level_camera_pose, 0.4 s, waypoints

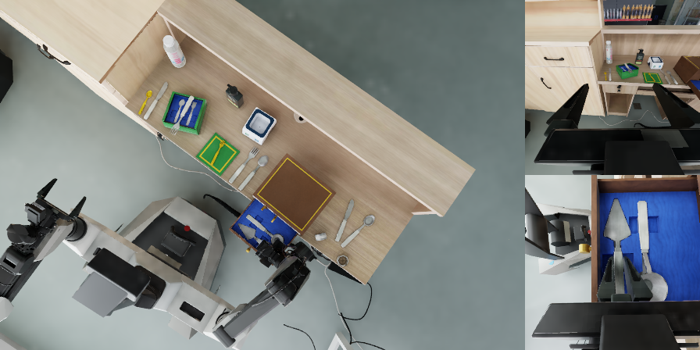R 3 1472 -83, -56 68 47, 64 -1 77, 15. L -603 1215 94, 51 9 85, 86 1 -52, 105. Camera 1499, 0 99 12, 100 0 0
R501868229444568547564499577015 L349804274551509585586501448105

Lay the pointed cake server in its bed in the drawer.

R501865229445569547564498577000
